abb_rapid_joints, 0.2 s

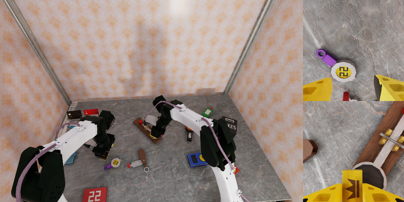R joints 28 127 107 -56 -20 -40, 400 -26 79, 3 40 -91, 94 -31 -11, 22. L joints -13 101 73 -62 0 -88, 305 216 84, 0 0 -100, 95 -30 0, 46. Camera -49 8 800, 69 -3 -72, -6 -100 -1
T_ROB_R: MoveAbsJ [27.8,126.9,106.8,-56.1,-19.8,-39.8], vmax, fine, tool0;
T_ROB_R: g_MoveTo 21.7;
T_ROB_L: MoveAbsJ [-12.9,101.3,73.5,-62.0,-0.2,-88.4], vmax, fine, tool0;
T_ROB_L: g_MoveTo 46.0;

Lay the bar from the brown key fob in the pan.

T_ROB_R: MoveAbsJ [26.9,127.7,109.6,-55.9,-18.1,-38.5], vmax, fine, tool0;
T_ROB_R: g_MoveTo 16.2;
T_ROB_L: g_MoveTo 45.7;
